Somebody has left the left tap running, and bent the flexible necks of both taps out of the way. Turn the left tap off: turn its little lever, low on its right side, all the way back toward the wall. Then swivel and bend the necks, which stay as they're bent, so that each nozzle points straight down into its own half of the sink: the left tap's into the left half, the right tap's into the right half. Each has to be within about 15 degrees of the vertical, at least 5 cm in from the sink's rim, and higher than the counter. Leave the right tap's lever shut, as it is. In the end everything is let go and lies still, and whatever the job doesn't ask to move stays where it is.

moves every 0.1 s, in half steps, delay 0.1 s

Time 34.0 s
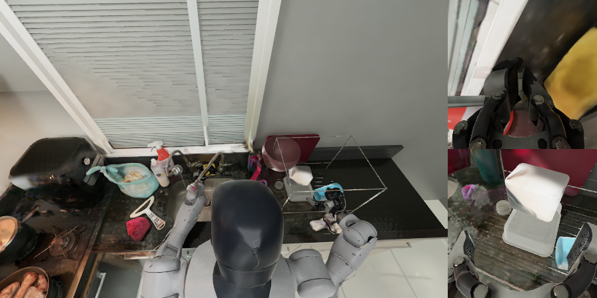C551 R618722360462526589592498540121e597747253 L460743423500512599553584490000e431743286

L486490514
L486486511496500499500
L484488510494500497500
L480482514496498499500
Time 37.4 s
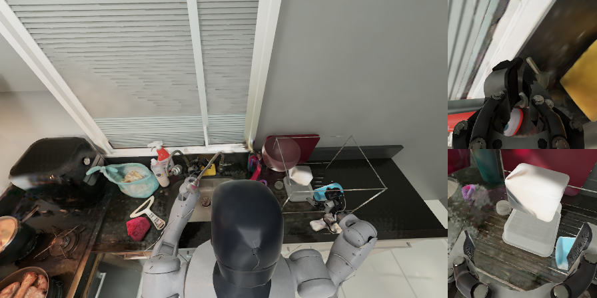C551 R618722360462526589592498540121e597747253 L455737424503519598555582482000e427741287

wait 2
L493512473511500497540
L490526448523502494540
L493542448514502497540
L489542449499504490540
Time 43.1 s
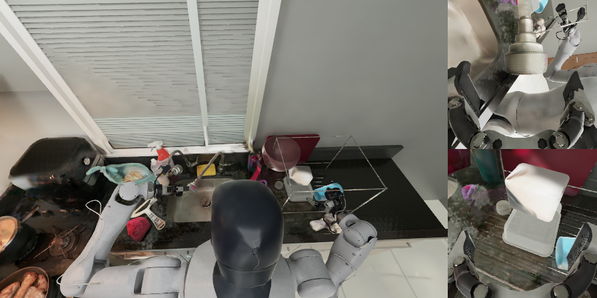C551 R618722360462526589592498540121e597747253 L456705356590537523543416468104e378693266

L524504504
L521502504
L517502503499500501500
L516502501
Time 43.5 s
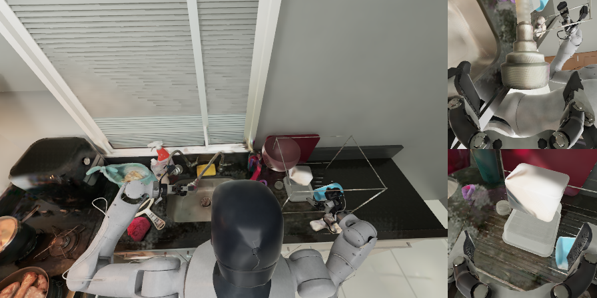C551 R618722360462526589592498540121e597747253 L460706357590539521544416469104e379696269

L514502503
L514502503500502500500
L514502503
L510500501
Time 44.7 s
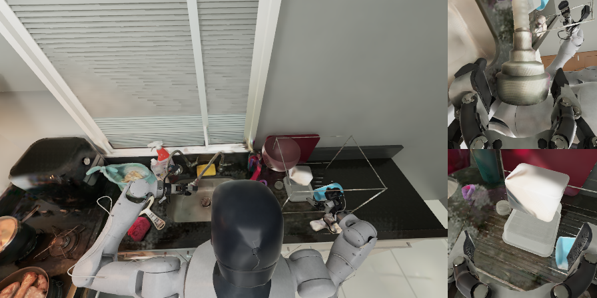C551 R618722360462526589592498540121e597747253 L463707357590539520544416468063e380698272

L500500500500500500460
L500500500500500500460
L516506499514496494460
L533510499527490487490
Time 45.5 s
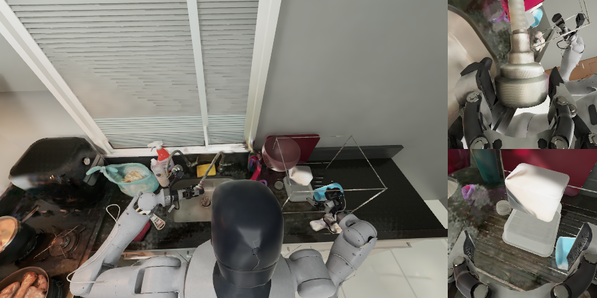C551 R618722360462526589592498540121e597747253 L473711357591521536538422450063e382704264

L535506516531486486490
L535506519531486486490
L535506521533486487490
L537506523533486487490
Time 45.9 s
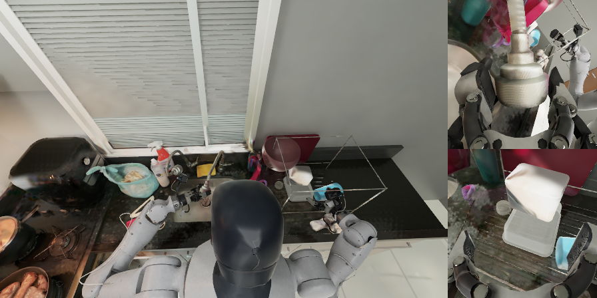C551 R618722360462526589592498540121e597747253 L481713360588504547537433435063e388716261

L535504527533488487490
L532502530533488490490
L532500533533488490490
L531498534533488490490
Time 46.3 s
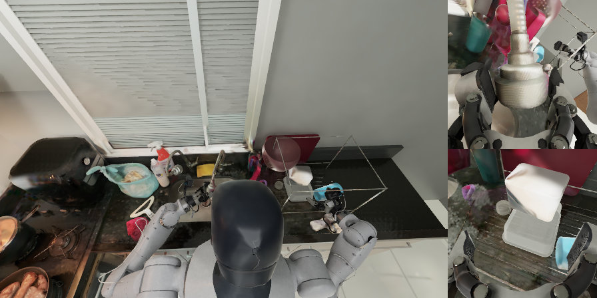C551 R618722360462526589592498540121e597747253 L488714365584486552539449423063e399729262

L531498537534488492490
L530498538535488493490
L527496541534488494490
L527494544534488494490
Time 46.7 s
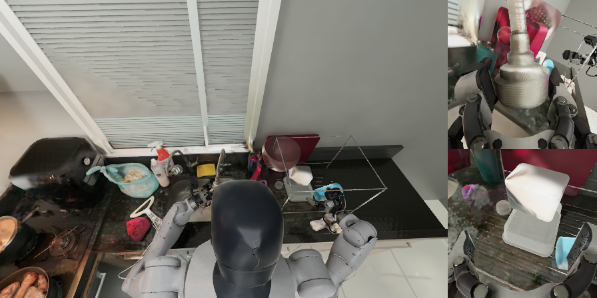C551 R618722360462526589592498540121e597747253 L495715371579469553544469416063e411739266

L522494543530490496490
L517494537525492497490
L514494531521492499490
L507492518511496497490
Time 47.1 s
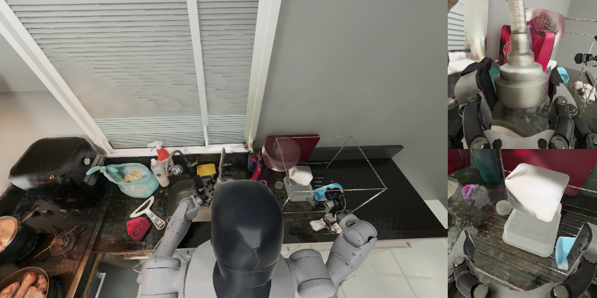C551 R618722360462526589592498540121e597747253 L499715378576458550548485414063e421743273

L504492516508496497490
L506494517511496500490
L504492518511496500490
L503492517510496499490
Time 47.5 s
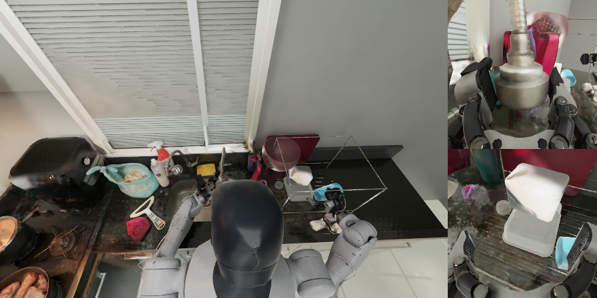C551 R618722360462526589592498540121e597747253 L501714380575455548550491414063e424744276

L504492516510496499490
L504494516510496499490
L503492514508498500490e500494523
L501494510e494494517
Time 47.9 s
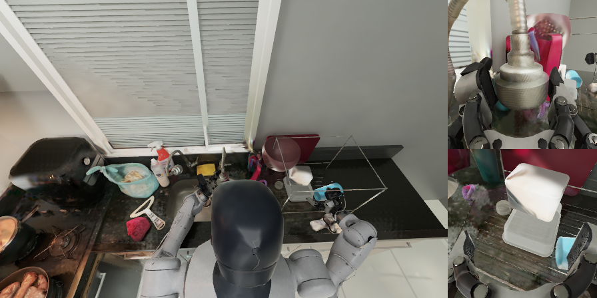C551 R618722360462526589592498540121e597747253 L502714382574451547552496414063e426743279

L500494506
L499494504
L497494503
L497496503
L497496503
L497496503
L497494503
L494494500501498499540
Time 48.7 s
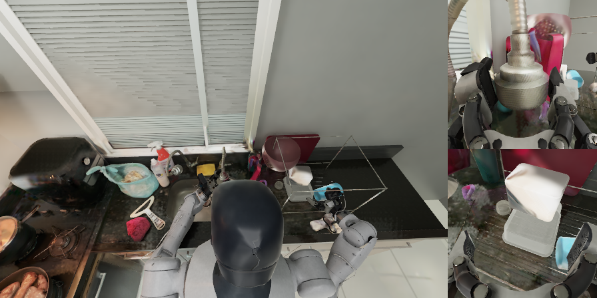C551 R618722360462526589592498540121e597747253 L502714383574451546551497414063e425743280

L492494500501498499540
L466496483500498500537
L444502469499500499518
L435508463497500500505
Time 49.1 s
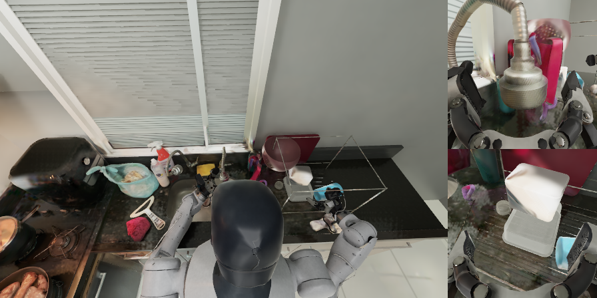C551 R618722360462526589592498540121e597747253 L496712380573450546552497415104e422742277

L462506476
L458502486492492497500
L439496487484486493500
L439502487483488494500e465486448
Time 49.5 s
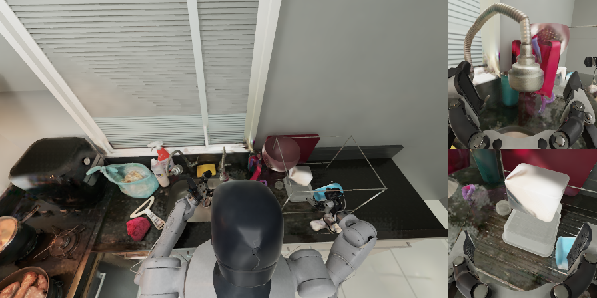C551 R618722360462526589592498540121e597747253 L485712376569451553556490418104e416741269

L439500490482486493500e468484448
L434498495476482490500
L455500494483488494500
L455498494483486494500
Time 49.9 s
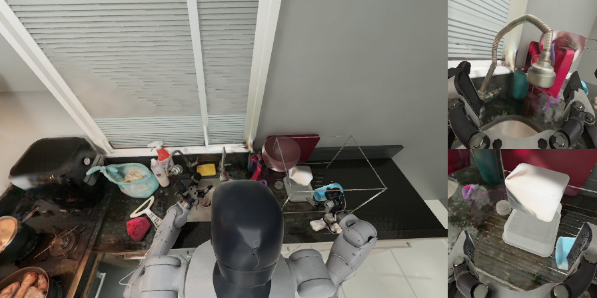C551 R618722360462526589592498540121e597747253 L474711376560455566563476426104e410738258

L436496498476480490500
L456498493484488493500
L466508497487484493500
L456514507483476489500
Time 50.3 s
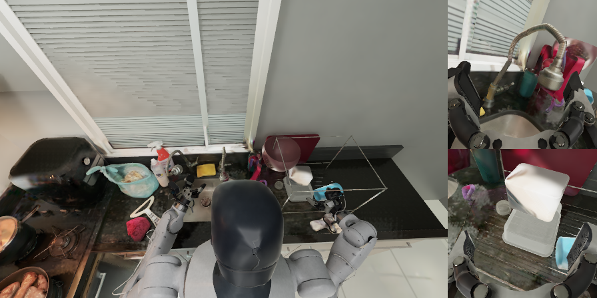C551 R618722360462526589592498540121e597747253 L463711376548461579571464439104e410737251

L460520508484472487500
L466526511486468489500
L473528510487468487500
L476526510489468486500e561524482
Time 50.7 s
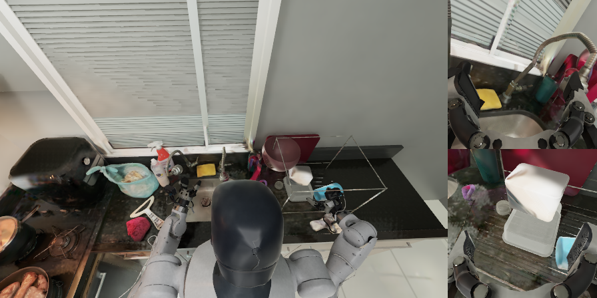C551 R618722360462526589592498540121e597747253 L455715379524467591579452461104e417739246

L474526511489468486500e562524486
L472526511487468484500
L473526513486470486500
L474524511487470487500
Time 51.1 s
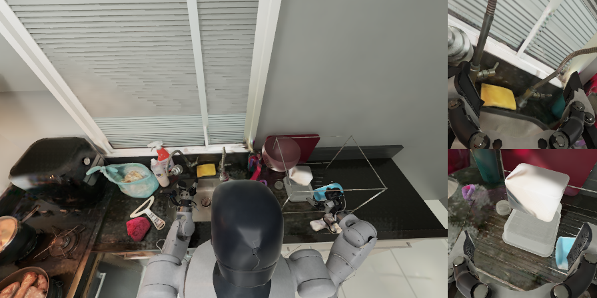C551 R618722360462526589592498540121e597747253 L448721382498475597580441486104e428744245

L474522514490468487500
L474524514490468487500
L476528515490468487500
L476528515490468487500
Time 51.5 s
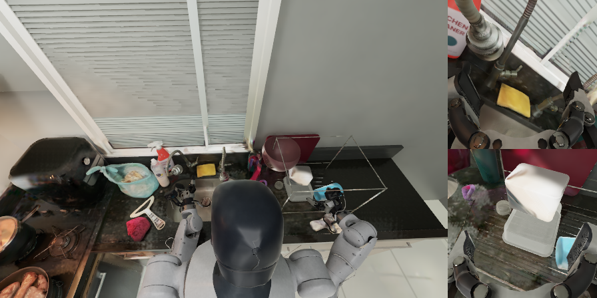C551 R618722360462526589592498540121e597747253 L441726385472484595575434511104e441747248

L476536518496466490500
L476540521501464496500
L473532538504476499500
L466512554507486501500
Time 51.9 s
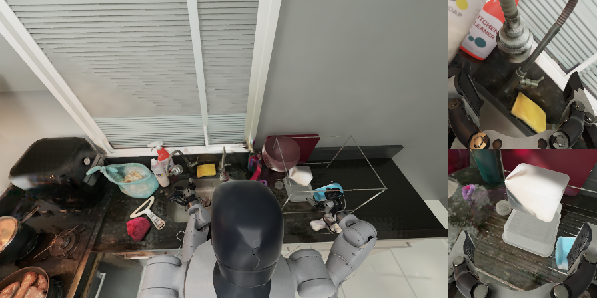C551 R618722360462526589592498540121e597747253 L436733390451486586568431527104e451749257

L459500555507488504500
L479500532504494501500
L483496525
L480496528503500503500
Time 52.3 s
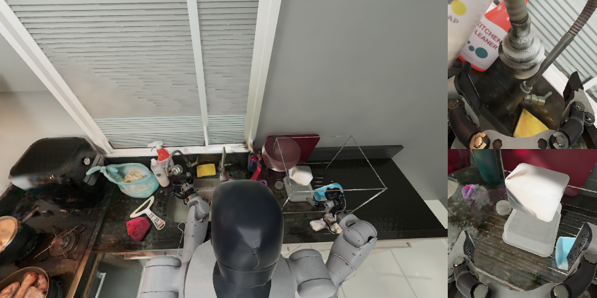C551 R618722360462526589592498540121e597747253 L430733398447482583567431528104e453749266

L480494528
L483498523503500503500
L487496518
L487498516
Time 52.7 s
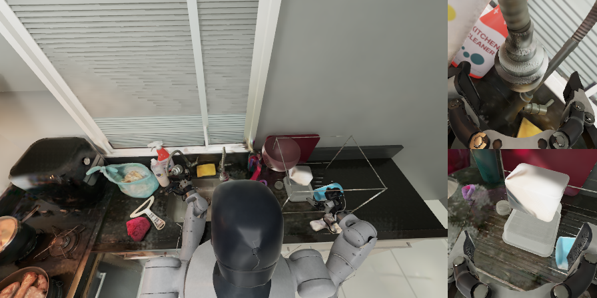C551 R618722360462526589592498540121e597747253 L427732403448479583568432526104e451749271

L490498513501500501500
L491498511
L490498510
L491498511503500500500
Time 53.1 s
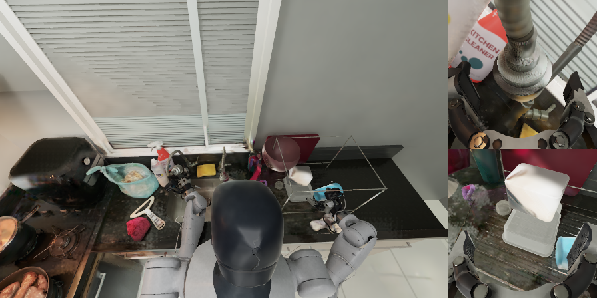C551 R618722360462526589592498540121e597747253 L426731405448478582569432526104e451748273

L493500510
L494502503
hold
hold
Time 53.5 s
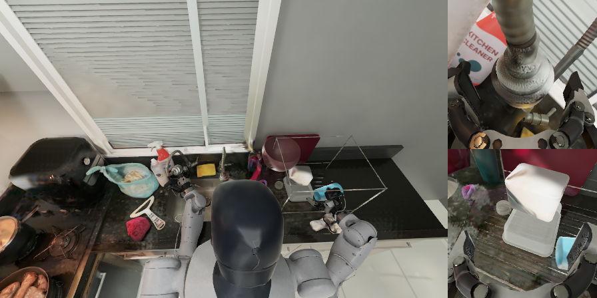C551 R618722360462526589592498540121e597747253 L425731406448478582569432525104e450748275

hold
L497498500500500500460
L496494501500500500460
L497496500500500500460
L499498501500500500460
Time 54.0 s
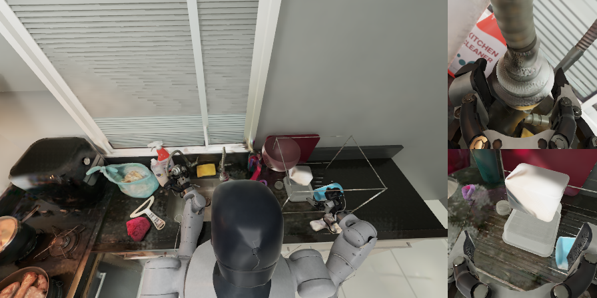C551 R618722360462526589592498540121e597747253 L425731406448477582569432525062e450748275

L500500500500500500460
L500500500500500500460
L500506492487504507460
L500514483473506513490
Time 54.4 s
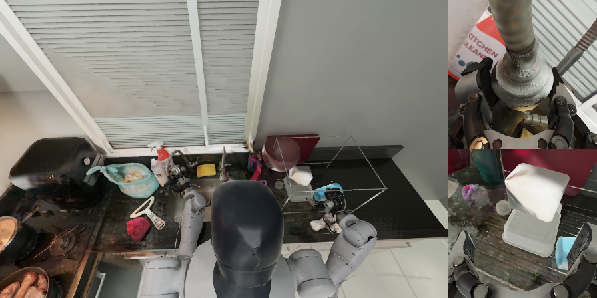C551 R618722360462526589592498540121e597747253 L425731406449480584570434527062e448748273

L502514476470508515490
L503508475473510515490
L507508473472510517490
L510506473472510517490
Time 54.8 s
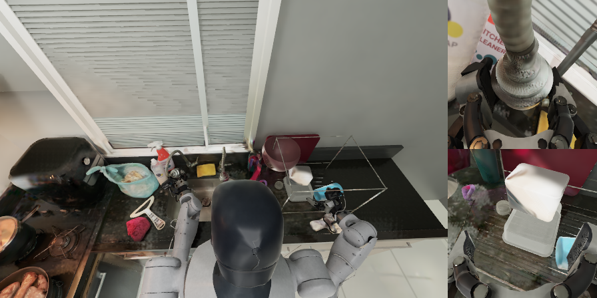C551 R618722360462526589592498540121e597747253 L423735401454495589577449537062e439748267

L513504473473512515490
L516502473474514517490
L517500472473512518490e459490479
L516500470473512518490e468490481
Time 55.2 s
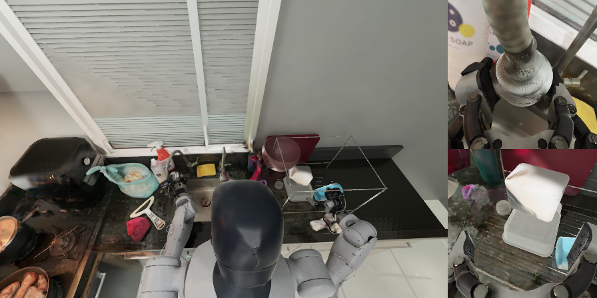C551 R618722360462526589592498540121e597747253 L424738395460510591585467541062e427746262

L514498469473512515490
L514496469474512517490
L520494472477512517490e475490494
L520494477480512514490e499498493
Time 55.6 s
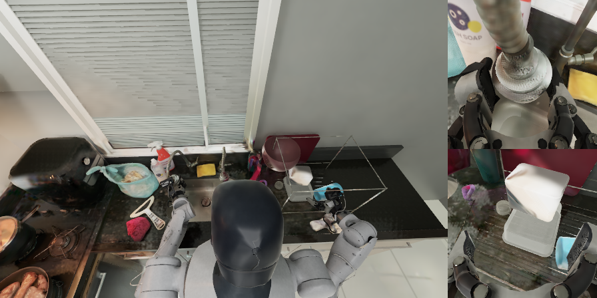C551 R618722360462526589592498540121e597747253 L425738389463524590590486541063e420743261

L514494480484508510490
L507492490493504507490
L509492492494504506490e518508496
L510494490491504508490e525510494
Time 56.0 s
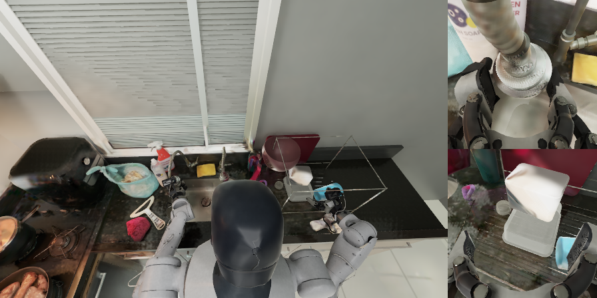C551 R618722360462526589592498540121e597747253 L426738386465531588592495538063e419743260

L509494489490504507490
L509494489490506507490
L509492489490506507490
L510492493494504506490e513506496
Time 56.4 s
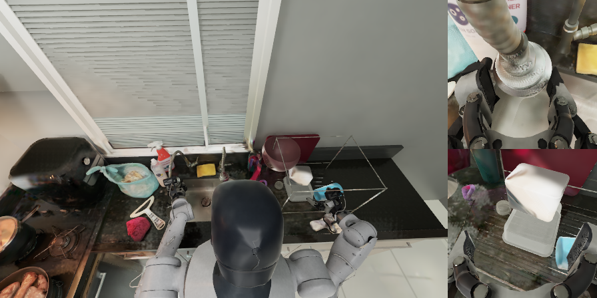C551 R618722360462526589592498540121e597747253 L426738383465536586593502537063e420744260

L510492499e520508494
L510492501
L507492501
L507492501
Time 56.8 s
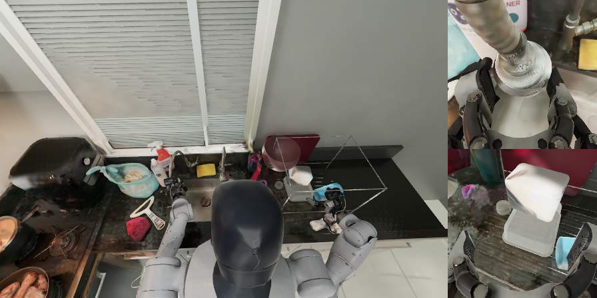C551 R618722360462526589592498540121e597747253 L427738383464537586593504537063e422744260

L507492501
L507492501
L507492501
L507492501
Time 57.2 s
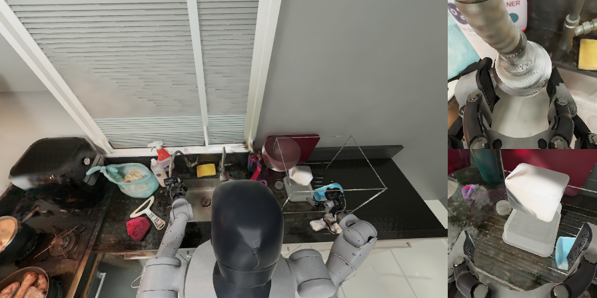C551 R618722360462526589592498540121e597747253 L427738383465537586593504537063e422744260

L507492501
L507492501
L507492501
L507492501
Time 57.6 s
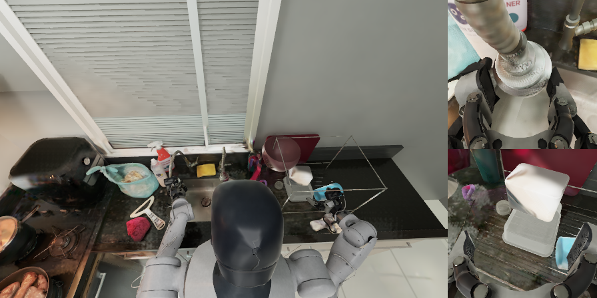C551 R618722360462526589592498540121e597747253 L427738383465537586593504537063e422744260

L507492501
L507492501
L507492501
L507492501
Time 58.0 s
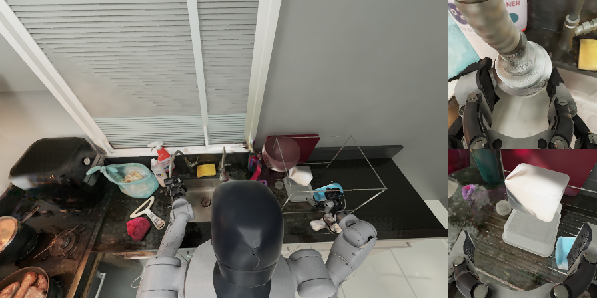C551 R618722360462526589592498540121e597747253 L427738383465537586593504537063e422744260

L507492501
L507492501
L507492501
L507492501
L510496490496504501490
L511500480490504501490
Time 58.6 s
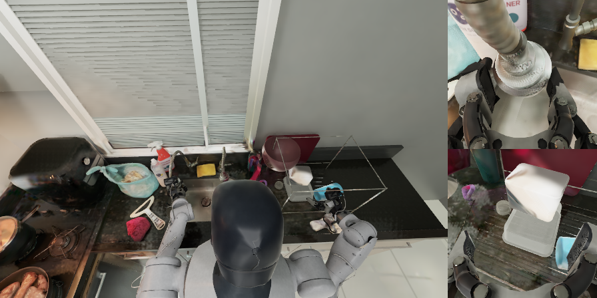C551 R618722360462526589592498540121e597747253 L427738382465538586593504536063e421744260

L511504480489502500490
L510506487492502500490
L509508489492502500490
L507510487492502500490e511504497
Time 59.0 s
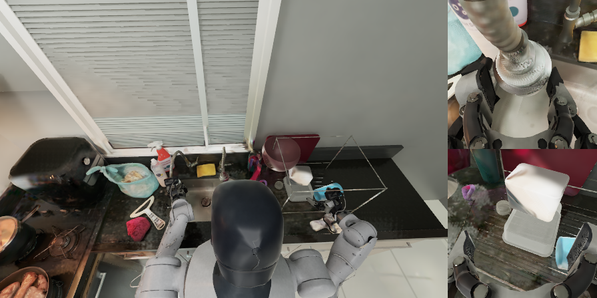C551 R618722360462526589592498540121e597747253 L428738380465542584593507536062e421744260

L509512486492502500490e513506496
L509514483490500499490
L507516482489500500490
L509516486490500499490
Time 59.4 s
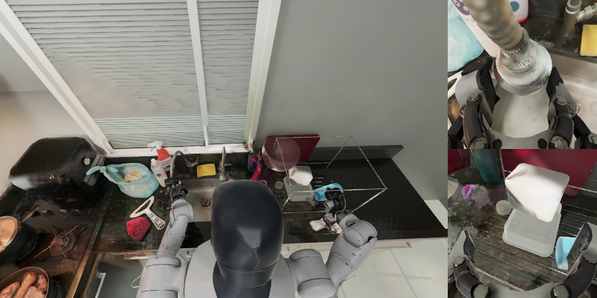C551 R618722360462526589592498540121e597747253 L428738377464545582593509535062e422744260

L509516492493502499490
L506514494494502497490
L506514494
L506514494
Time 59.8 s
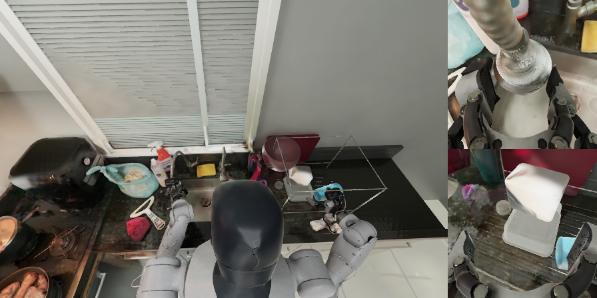C551 R618722360462526589592498540121e597747253 L428738377465546581593509535062e422744260

L506514494
L504514496
L504514496
L506514494
